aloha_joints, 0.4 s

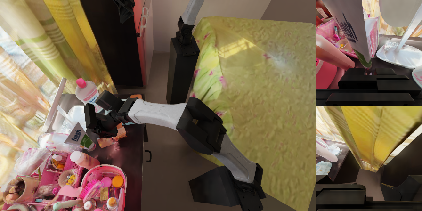R joints 0 73 72 -42 0 0, 335 -381 229, 73 1 -69, 1 -100 0, 74. L joints -38 139 108 -19 -40 -26, 505 110 27, 78 20 -59, 14 -98 -16, 2. Camera 323 366 714, -10 -46 -88, -98 21 0
[-0.664, 2.420, 1.878, -0.332, -0.699, -0.461, 0.02, 0.005, 1.270, 1.255, -0.740, -0.008, -0.005, 1.00]

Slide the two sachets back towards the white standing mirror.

[-0.654, 2.403, 1.857, -0.287, -0.673, -0.458, 0.00, 0.005, 1.269, 1.255, -0.740, -0.008, -0.005, 1.00]
